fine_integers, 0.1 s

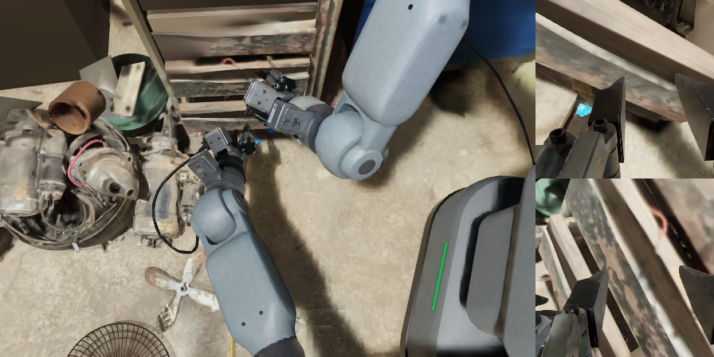R 545 -213 454, 67 -46 -58, -15 -85 50, 49. L 567 -184 285, 16 -79 -59, -70 -51 50, 32. Camera 393 156 1187, 9 -26 -96, -96 -30 -1
54452,-21280,45367,23886,760,9981,4923,56740,-18385,28539,21258,-7899,6088,3181

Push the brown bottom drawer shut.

54460,-21289,45371,23877,738,9978,5029,56049,-18116,29727,21128,-7966,6097,5008
